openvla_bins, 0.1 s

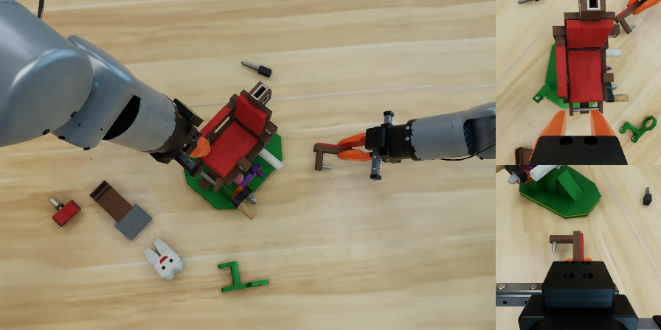R 167 -27 764, -71 9 70, 14 -96 26, 14. L -70 -30 587, 26 12 96, 72 63 -27, 23. Camera 756, 0 -30 -95

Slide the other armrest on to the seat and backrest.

128 128 126 131 127 128 0 128 131 125 128 131 129 68
